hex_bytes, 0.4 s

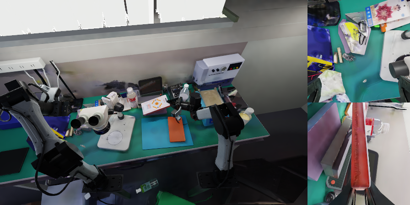R 89 742 585, -89 19 41, -22 -98 -2, 15. L -471 546 389, -4 87 49, 100 2 4, 98. Camera 862, -2 78 62, 100 2 0

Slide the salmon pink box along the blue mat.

A098C571583765C847FFF800800800800800800000
